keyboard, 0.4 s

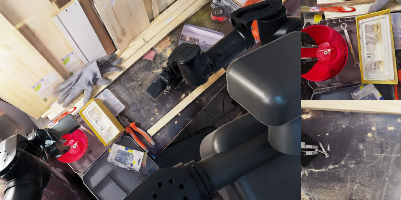R 84 941 327, -1 100 -2, -72 1 69, 6. L -306 837 68, 11 99 8, 59 0 -81, 18. Camera 956, 0 96 27, 100 0 0

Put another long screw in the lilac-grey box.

R> d4 r18 w3 k1 e2 j2 x6
